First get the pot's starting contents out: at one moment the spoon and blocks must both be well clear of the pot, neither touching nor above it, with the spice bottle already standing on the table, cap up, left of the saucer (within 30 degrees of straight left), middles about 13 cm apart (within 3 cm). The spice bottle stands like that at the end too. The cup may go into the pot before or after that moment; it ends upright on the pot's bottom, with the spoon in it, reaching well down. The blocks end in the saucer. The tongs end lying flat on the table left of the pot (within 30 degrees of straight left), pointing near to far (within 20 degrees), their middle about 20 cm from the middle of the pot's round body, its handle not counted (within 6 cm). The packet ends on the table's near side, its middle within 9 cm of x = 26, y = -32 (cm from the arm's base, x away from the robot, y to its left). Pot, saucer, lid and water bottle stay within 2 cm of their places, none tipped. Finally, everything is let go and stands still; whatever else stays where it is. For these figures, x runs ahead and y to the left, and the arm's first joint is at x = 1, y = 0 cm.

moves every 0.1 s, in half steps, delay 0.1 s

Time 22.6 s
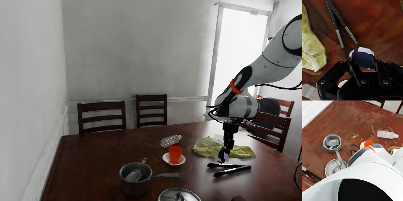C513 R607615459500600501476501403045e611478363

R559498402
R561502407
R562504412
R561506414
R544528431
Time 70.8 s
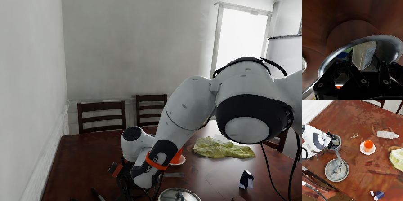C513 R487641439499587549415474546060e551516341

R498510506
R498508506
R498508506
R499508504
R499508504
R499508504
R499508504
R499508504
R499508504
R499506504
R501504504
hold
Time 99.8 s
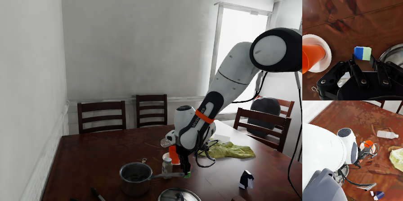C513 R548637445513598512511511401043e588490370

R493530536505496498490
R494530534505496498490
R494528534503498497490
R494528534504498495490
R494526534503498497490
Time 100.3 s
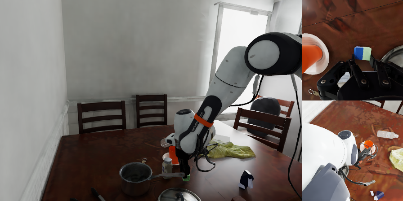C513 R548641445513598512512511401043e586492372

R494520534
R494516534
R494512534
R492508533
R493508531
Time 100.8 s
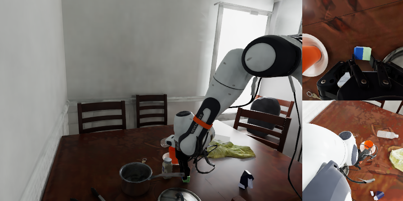C513 R548643446513598512512511401043e585493373

R493508531
R494508530
R494508530
R494508530
R494508530
R494508530
R494508528
R497508520
R498506510
R501502504
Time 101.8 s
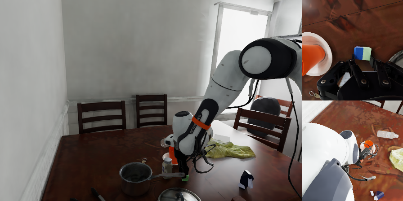C513 R548644449513598514513512402043e584495375

hold
hold
hold
R500498500501502498517
R500498500501502498517
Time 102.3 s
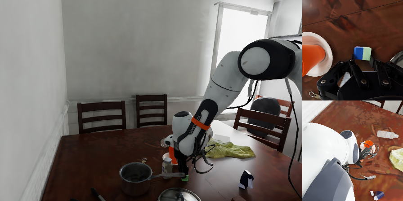C513 R548644450513598514513512402043e584495375

R500498500501500498517
R501500498501500498512
hold
hold
hold
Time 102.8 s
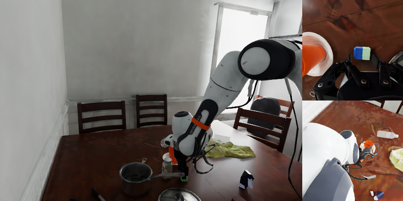C513 R547644450514598514513513402060e584495375

hold
hold
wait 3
R501470498
R501442498
R501396498
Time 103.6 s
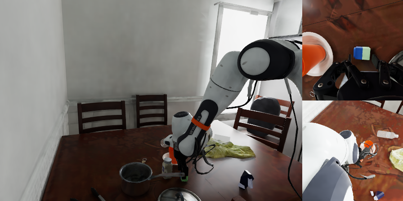C513 R547644450514598515513513402060e584494374

R499356496
R473342486496484501496
R448344473493470502500
R424388462490460503491
R412430455489456502495
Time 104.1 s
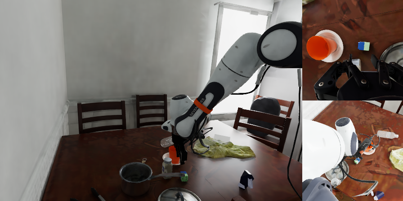C513 R543622451514598516519513403055e590486367

R426468463487462502500
R423492466487460502495
R419500471487458502495
R425504477487462502500
R417506476486460503495
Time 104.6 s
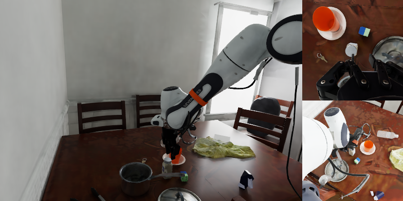C513 R528615445510598515542509410045e591485364

R410506478486458503495
R420504480486464503500
R414504479487462502495
R410504478487458502495
R418504481486462503500
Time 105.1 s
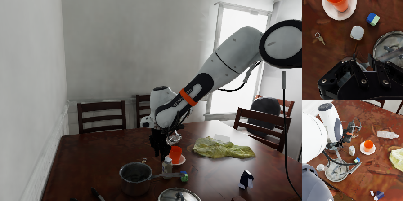C513 R515616441508599513562505422037e586488366

R412504479486460503495
R408504477484458503495
R418504481486464503500
R420520481486466503500
R429534485486470503500
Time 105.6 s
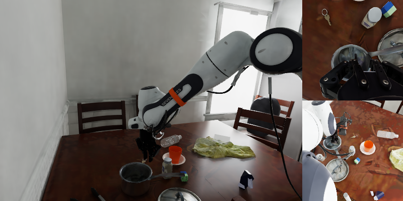C513 R501617437505599510578502438030e582492369

R437542486486472503500
R445540487488476504500
R460538492490484503500
R472532494492490504500
R480528497492492504500
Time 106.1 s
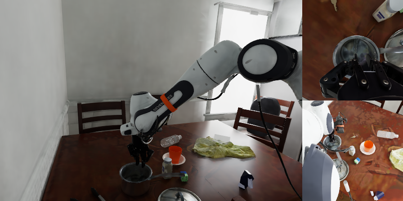C513 R493624435505600507586499448030e577498372

R484522498494494504500
R484520498496494505500
R484518498496496505500
R483518500495496507500
R483516500497496508500
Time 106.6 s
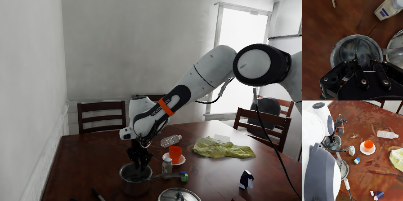C513 R493628434506600505586498449030e575501374

R482512502497496508500
R484506503498496506500
R485502501498496506500
R484498503498496506500
R485498501498496506500
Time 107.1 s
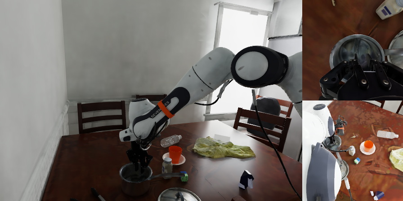C513 R492630434505600505586498449030e574502374

R487498502498496506500
R487498502498496506500
R487498502498496506500
R487498502498496506500
R487498502498496506500
R487500500496496505500
R490500498496498505500
R492502497
R494502498
R497502497
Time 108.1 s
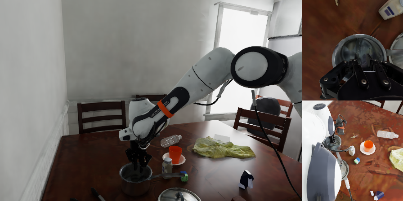C513 R491630435504600505587499451030e574502375

R497502497
R497500497
R497500497
R497500497
R497500497
R497500497
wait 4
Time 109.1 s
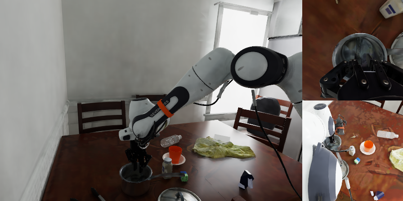C513 R490630434503600504587500450030e574502375

hold
hold
hold
R499526502
R501548504
R501548504
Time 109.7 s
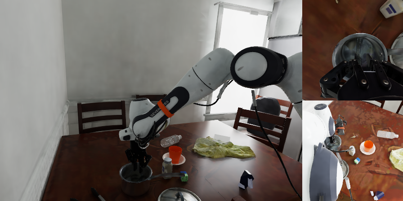C513 R490631434502600504587500450030e574503375

R502554507501498498500
R500550511
R500542513
R502538513
R502532513
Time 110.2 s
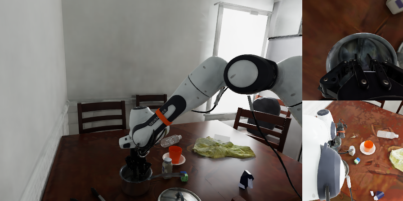C513 R490640434502600502587499451030e572508378

R503526514
R504518512
R504514512505498498500
R504514512505498498500
R506516513505498498500
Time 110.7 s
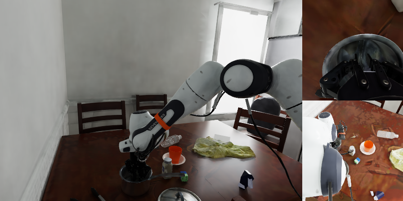C513 R490645434502600502587500450030e571511379

R506518513505498498500
R506514513506498496500
R506510513506498496500
R504504512506496496500
R504500512506496496500
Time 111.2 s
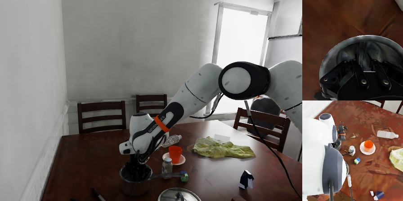C513 R490647434501600502587500450030e570512380

R505500510506496496500
R507500511506498496500
R507500509506498496500
R507500509506498496500
R507500509506498496500
R507500509506498496500
R507500509506498496500
R505500508505498498500
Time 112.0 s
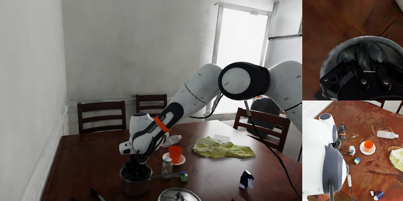C513 R490647435502600502587500451030e570512380

R502500505
hold
hold
hold
R501500498503502499470
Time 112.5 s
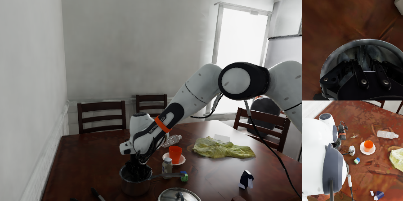C513 R491647436502600503588500452030e570512380

R501500498501502498470
R501500498501502498472
R501500498501502498482
R502500501501502498492
R503500499501502498493
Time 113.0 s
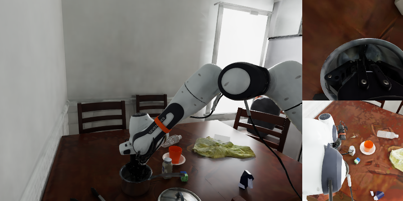C513 R490648436502600504588500452007e570512380

R503500499501502498493
hold
hold
hold
hold
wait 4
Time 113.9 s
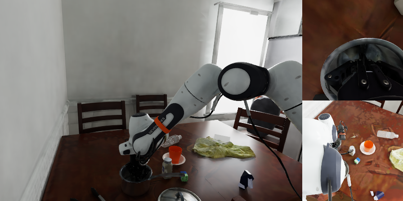C513 R490648436503600505587500451007e570512379

R506474494
R512448491
R514404490
R516362486
R529338498503502497493
R541330504506504494493
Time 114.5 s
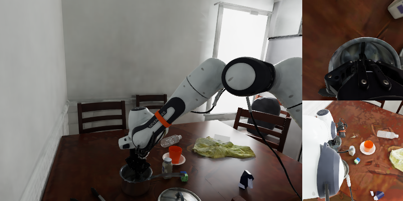C513 R490638437504600506587500451007e572508377

R562368523514508486493
R578408537520510480493
R577448541520510480493
R576468542523510478493
R575474546523510477493
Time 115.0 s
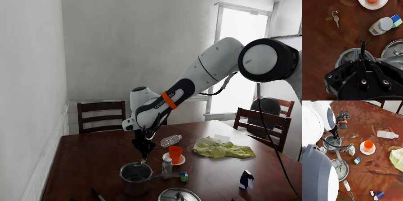C513 R499617445513598516584497447007e577497371

R568472542523510478493
R566466545523510478493
R568462548525512477493
R562464546523510478493
R563462550523510478493
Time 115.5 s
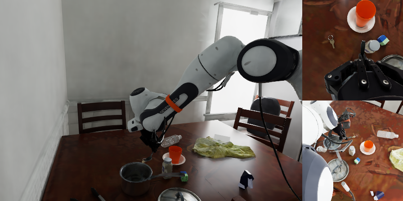C513 R512614455529591530580494440007e576497369

R562464552523510477493
R556466550523510478493
R557468553523512478493
R558472557525512477493
R550478554523510478493
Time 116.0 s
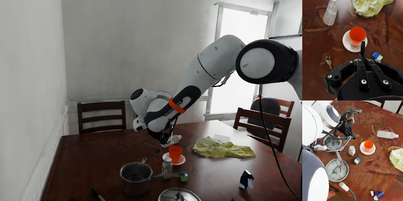C513 R524607466544580542575494434007e575497368

R552482557523510477493
R555482560523512477493
R550484556523510478493
R551482559523510477493
R555480560524512475493
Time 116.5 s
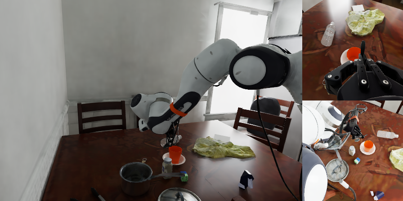C513 R535602477557565550569495428007e572500369

R550482556523512478493
R551486559523512477493
R556490563526512475493
R548494556523510477493
R536528543520510480493
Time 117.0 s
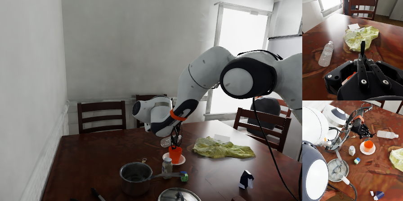C513 R546597488569547555563498422007e568506371

R523560530518510481493
R505588510511506487493
R491602497506504489493
R488580493502502494493
R486568493
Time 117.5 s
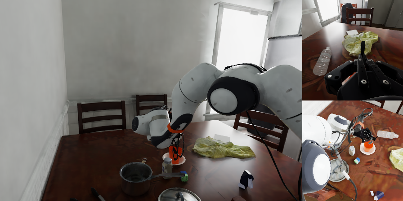C513 R550607492575535557560501420007e563516374

R488558491
R491556490
R495552490496504501493
R496550488494504500493
R496548488494504500493
